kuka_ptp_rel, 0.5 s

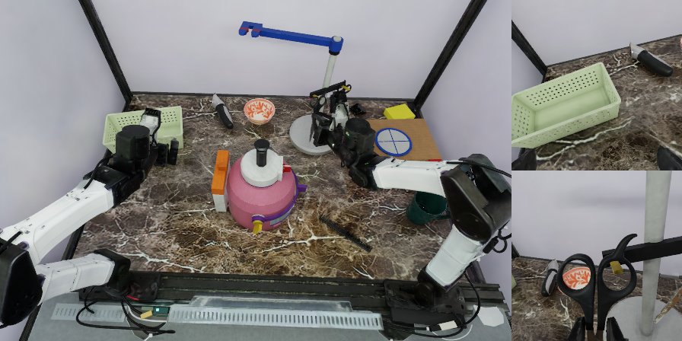R joints 39 101 55 39 11 12, 443 -123 209, 90 41 -13, 38 -90 -19, 16. L joints -21 62 38 -4 -22 3, 349 331 202, 90 4 -43, -5 -98 -21, 91. Camera -198 36 863, 56 2 -83, 4 -100 0

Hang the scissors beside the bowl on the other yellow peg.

R: PTP_REL {A1 -0.43, A2 3.84, A3 3.24, A4 0.50, A5 -0.40, A6 -0.04}
R: GRIP(0.0)
